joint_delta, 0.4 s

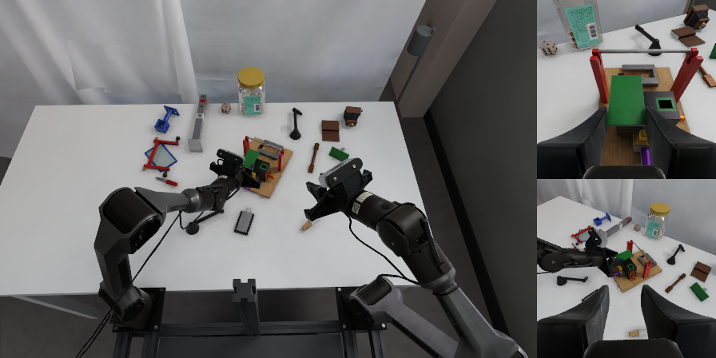R joints 16 46 -55 3 48 -3, 203 -153 338, 68 49 -55, 58 -82 -2, 31. L joints -33 112 -52 -30 -26 19, 403 21 92, 78 -36 -51, -42 -91 0, 38. Camera -142 -38 951, 50 -1 -87, -1 -100 1

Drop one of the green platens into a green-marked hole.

R500500500500500500501 L497513504511484485462
